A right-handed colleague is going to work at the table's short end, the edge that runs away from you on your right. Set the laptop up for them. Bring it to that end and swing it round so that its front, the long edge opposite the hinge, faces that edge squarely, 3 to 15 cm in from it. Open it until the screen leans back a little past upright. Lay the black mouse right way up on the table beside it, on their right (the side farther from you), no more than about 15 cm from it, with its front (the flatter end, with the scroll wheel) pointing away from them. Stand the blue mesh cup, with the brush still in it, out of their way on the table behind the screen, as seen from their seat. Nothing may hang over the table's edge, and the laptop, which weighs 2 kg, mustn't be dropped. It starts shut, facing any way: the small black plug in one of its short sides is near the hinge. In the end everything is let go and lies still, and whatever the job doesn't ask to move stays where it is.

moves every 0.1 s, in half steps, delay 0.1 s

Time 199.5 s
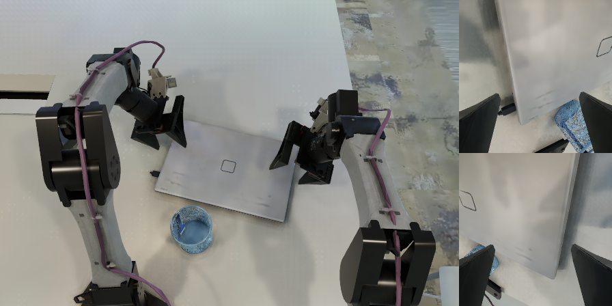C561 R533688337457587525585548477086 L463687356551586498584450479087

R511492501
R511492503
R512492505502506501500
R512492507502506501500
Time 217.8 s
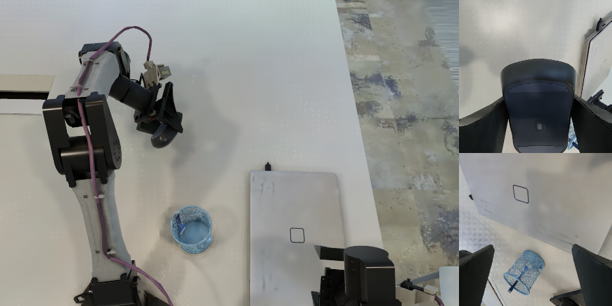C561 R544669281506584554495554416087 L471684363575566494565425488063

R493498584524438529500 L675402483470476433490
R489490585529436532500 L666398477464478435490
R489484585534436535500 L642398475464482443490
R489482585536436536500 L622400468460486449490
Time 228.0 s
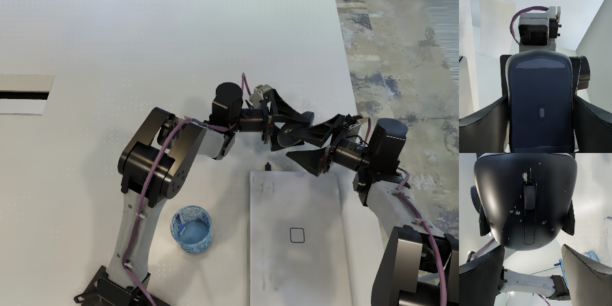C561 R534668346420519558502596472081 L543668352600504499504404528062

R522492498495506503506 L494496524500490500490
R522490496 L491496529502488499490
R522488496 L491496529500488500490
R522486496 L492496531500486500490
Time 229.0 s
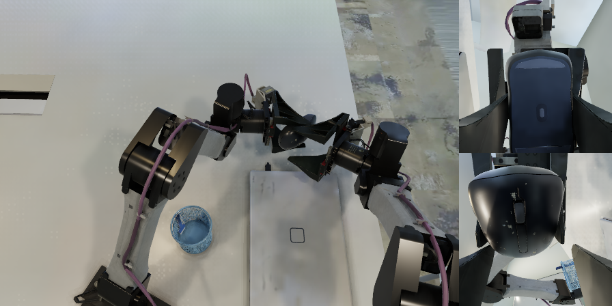C561 R536668347422520559501595469086 L543668351600504497505404528062

R501486496 L494496524502488499490
R498486494 L495496522502490499490
R498486494 L494496518502492499490
R498486494 L494496516502494499490
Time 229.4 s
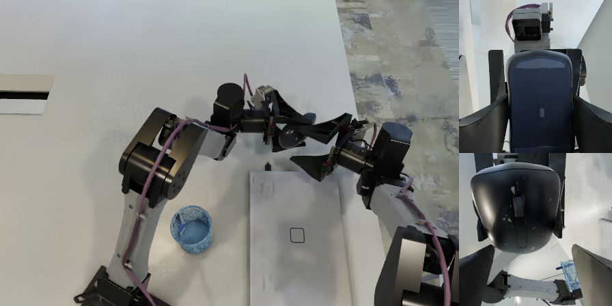C561 R537668347422520560501595469086 L543668352600504499504404529062

R498486494 L494496516502494499490
R498486494 L494496516502494499490
R498486494 L494496516502494499490
R498486494 L494496516502494499490
R499488496 L494496516502494499490
R499488496 L494496516
R499490498 L495496512
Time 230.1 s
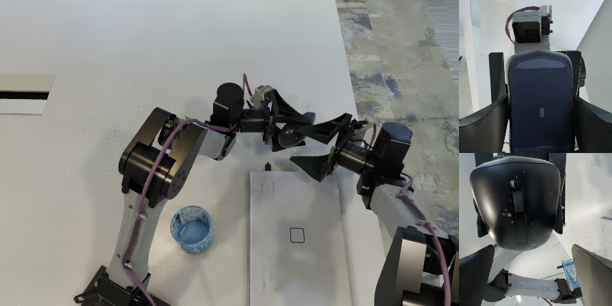C561 R537668346422520559500595468086 L543668353600504501504404529062

R499492498 L498496507
R500494500 L501496504
R500494500 L501496504
R500494500 L501496504
R518492497502504501500 L501496504
R534490497502506501500 L501496502
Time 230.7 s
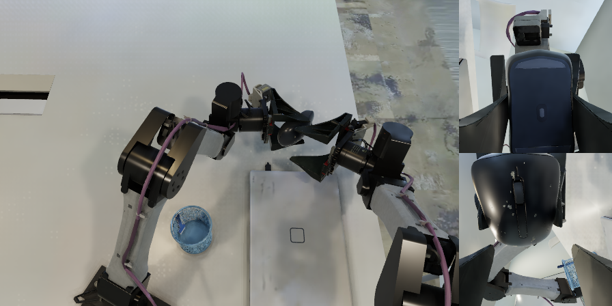C561 R537668346422520559500595468086 L543668354600504502503404529062

R550492508503510503500 L501496502
R555494521503512503500 L501496502
R550500532503512503500 L501496502
R549508543501510504500 L501496502
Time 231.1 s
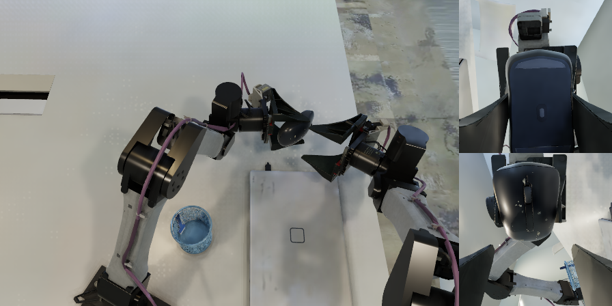C561 R545666347425518564497595470086 L543668354600504502503404529062

R536516557501506502500 L501496502
R522534560 L501496502
R501542551 L501496502
R487540545 L501496502
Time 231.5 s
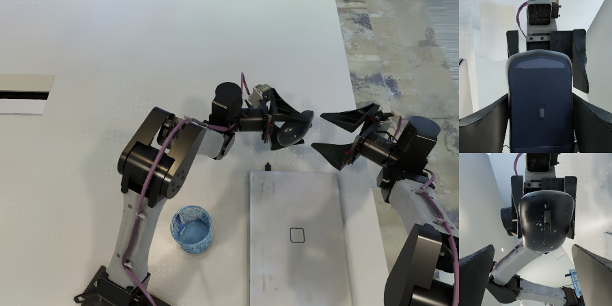C561 R551664353427516567495596472086 L543668354600504502503404529062

R480536542 L501496502
R470534545 L501496502
R466536544 L501496502
R468538544496504499500
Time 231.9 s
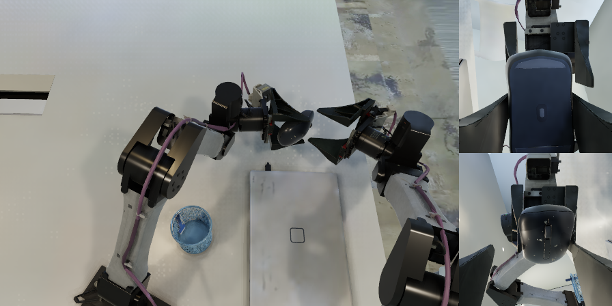C561 R548665358426515566495596472086 L543668354600504502503404528062

R476538542496506499500
R477538539496506499500
R481538532
R484538527 L503500495
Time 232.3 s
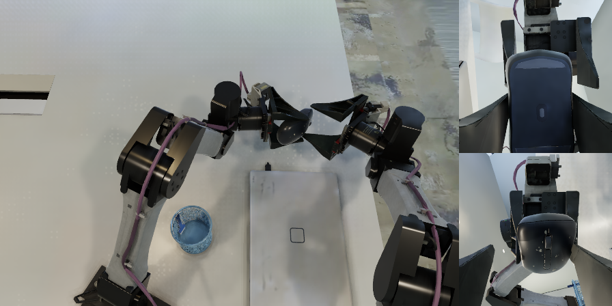C561 R546665360427516567494596471086 L542668355600504503503404528062

R484536525 L503500495
R483536523 L501498496
R483536523 L501500496
R483538523 L501500496
R483538523 L502500493
R483538523 L502500493
R483536523 L500500494
R483538523 L501500496
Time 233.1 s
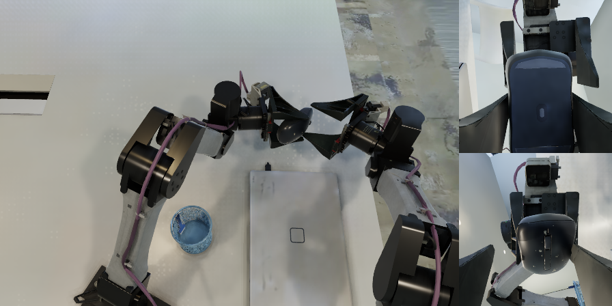C561 R546665361427516567494596471086 L542668356600504504503404528062

R486532516 L500500494
R495522514 L500500494
R499518513 L500500494
R499516513 L500500494
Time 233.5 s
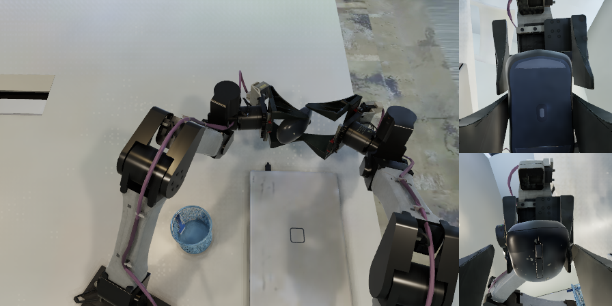C561 R544668362427517567494595470086 L542668356600504504502404528062

R501518512 L502500493
R501518510 L500500494
R499518511 L500500494
R501518510 L500500494
R501518510 L502500493
R501518510 L500500494
R501518510 L500500494
R499518511 L500500494
R499516511 L500500494
R500512506 L500500494
R500506506 L500500494
R499504504 L500500494
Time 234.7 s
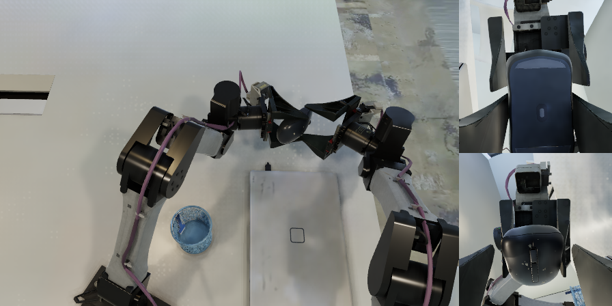C561 R544669363428517567494595470086 L542668356600504504503404528062

R499506504 L501500496
R499506504
R499506504
R499506504
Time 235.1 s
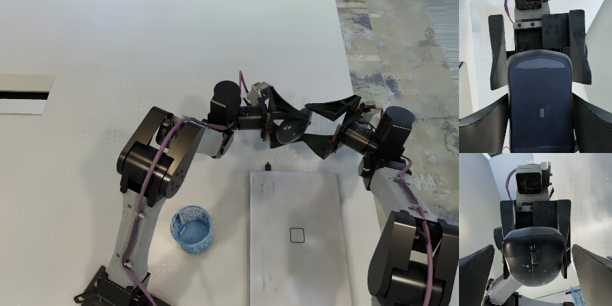C561 R544669363428517567494595470086 L542668355600504503503404528062

R500508515
R500510525
R501512518500500500494
R500512508498500501494
R501508504
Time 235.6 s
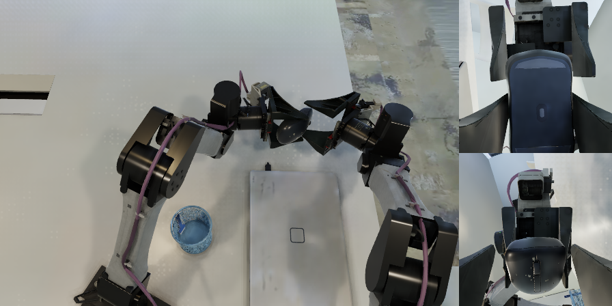C561 R544670365428516567495596471081 L542668355600504503503404528062

R501504502
R501504502
R501506502
R501506502498500501460
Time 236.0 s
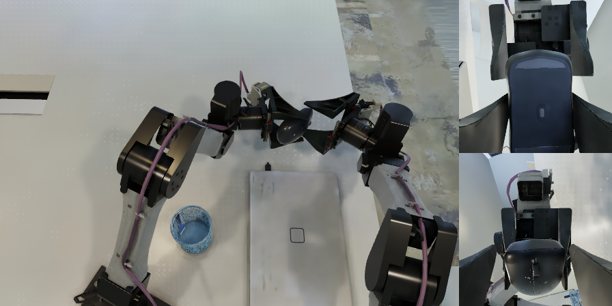C561 R544670366428516567495596471081 L542668355600504503503404528062

R500506500498500501460
R500506500498500501460
R500504500498500501460 L499504498
R500504500498500501460 L499504498
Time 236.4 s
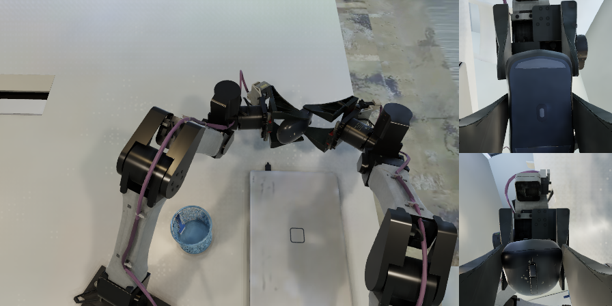C561 R544670366428516567495596471063 L542667355600504503503404527062

R500504500498500501460 L499504498
L499504498
L499504498
L499504498
L499504498
L499504498
L499504498
L499504498
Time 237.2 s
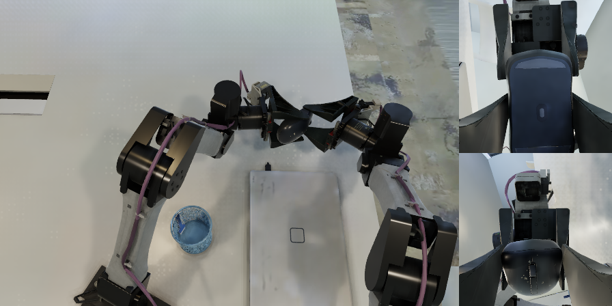C561 R544670366428517567495596471063 L542667355600504503503404528062

L499504498
L499504498
hold
L499504498498500501525
L499502498500500500525
L500502500500500500522
R501494502
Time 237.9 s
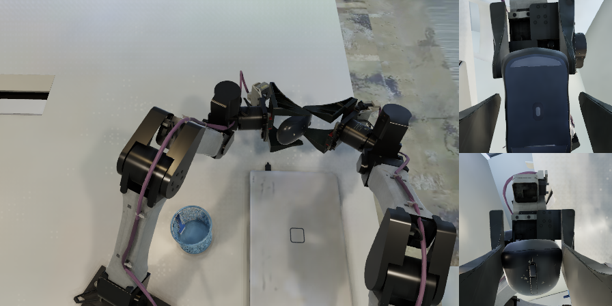C561 R544672366428517567495595470063 L542668355600504503503404528086

R500488500
R500488500 L499502502
R500488500 L499502502
R500488500 L499502504
R500488500 L499502502
R500488500 L480504509
R500488500 L461506516
R500488500 L424508532499490502500
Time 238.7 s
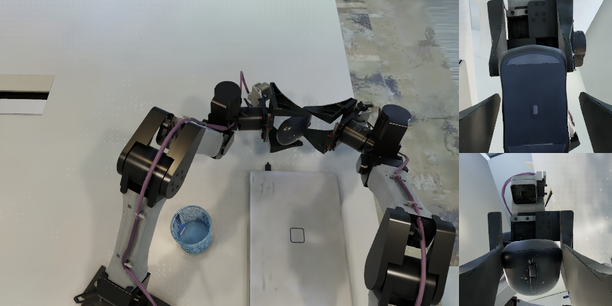C561 R544672366428518567495595469063 L542668354600504502503404528086

R500490500 L386510553501480502500
R500490500 L357500569502468499500
R500490500 L350488574506462498500
R500486492518494491490 L352478574504456499500
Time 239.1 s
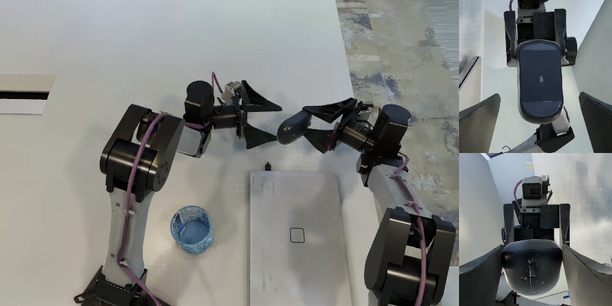C561 R544672366428517567495595469063 L521670363599504516499404530086

R502482483535488485490 L356476575502454499500
R503480470556478469490 L359476576502452501500
R505486457564470459490 L357478579502452501500
R504490453568466445490 L372482573500458500500
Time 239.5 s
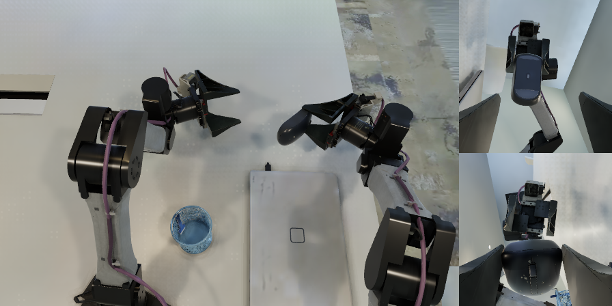C561 R544669365426512566504599486063 L501667372594504534494404528086

R509484454576466437490 L385488565500464500500
R513468462578468434490 L414492551498474501500
R513444470582468433490 L431488545500480500500
R512432476579468432490 L450484538502484501500
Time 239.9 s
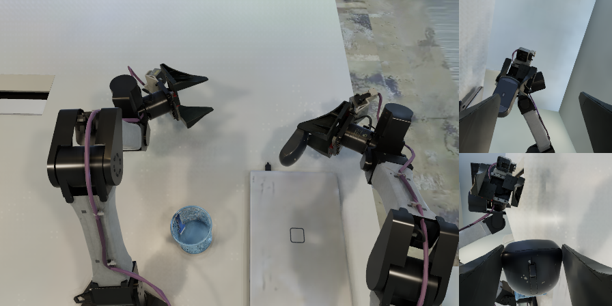C561 R543675359419520556528596505063 L485666380587504548490404527086

R514432482579468430490 L461486533502488501500
R513442486581466421490 L470490527502490501500
R516454492581466413490 L477488525504492501500
R516466498580464404490 L479490522504492501500
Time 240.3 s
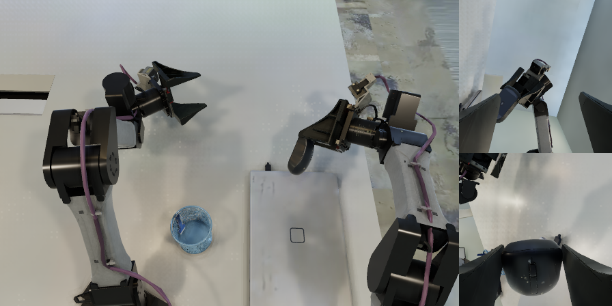C561 R543670353419534548551581529063 L481665382586505551489405528086

R508474500576460402490 L481490522504492501500
R506480500569460399490 L481492522502492501500
R511476501564460398490 L481492522502492501500
R515474500560462399490 L481492522504492501500
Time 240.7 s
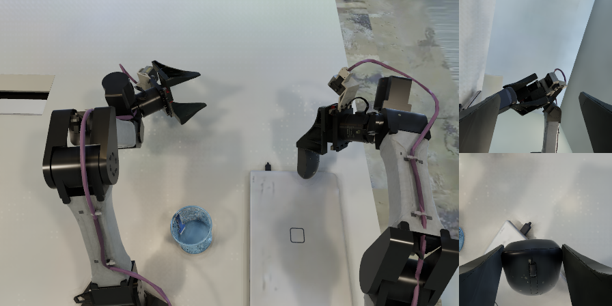C561 R542671351430556545570541558063 L481665382586505551489405528086

R517480494552464399490 L480492520504492501500
R516496492544466402490 L480492520504492501500
R516508490538468401490 L480492520504492501500
R518518489527468400490 L480492520504492501500
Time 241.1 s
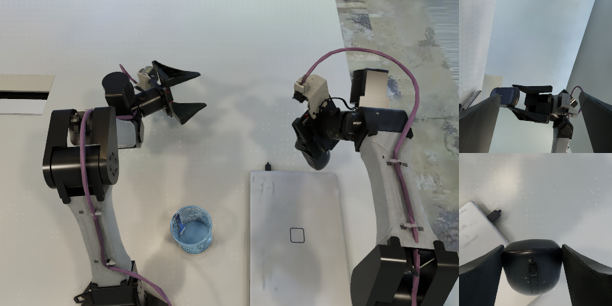C561 R540670351452572550565490576063 L481665382586505551489405528086

R520520489517466400490 L480492520504492501500
R519518493503462402490 L480492520504492501500
R517518495492458405490 L484492519502492501500
R519518508486462421490 L491496513
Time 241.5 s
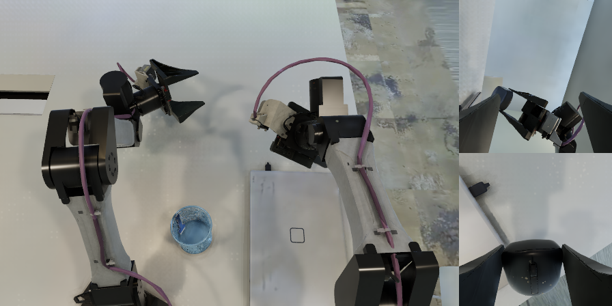C561 R538675348479586547537462585063 L480664383585504552488404527086

R517530518483466436490 L496500507
R522538513482476455490 L497502505
R520530511488482468490 L497502505
R515516510493488481490 L497502505
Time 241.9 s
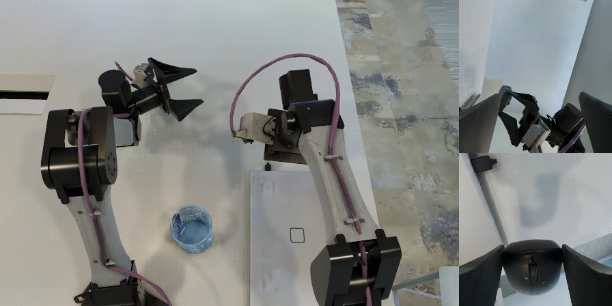C561 R538679349498594535510465593063 L479664384585504553488404526086

R510508508496492486490 L497502505
R507508504497494490490 L497502505
R506514500498494492490 L497500505
R504518499497494495490
